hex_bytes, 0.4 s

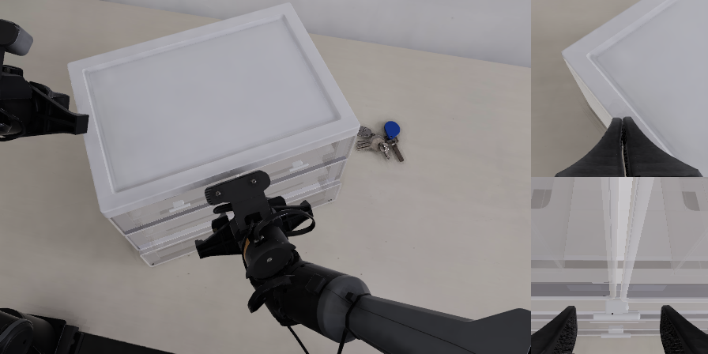R -31 603 243, -23 72 65, 93 -3 36, 56. L -253 426 314, 20 77 61, 95 -1 -31, 0. Camera 708, 0 89 45, 100 0 0

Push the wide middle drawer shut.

7FB7FE7FD8008008006F6800800800800800800FFF
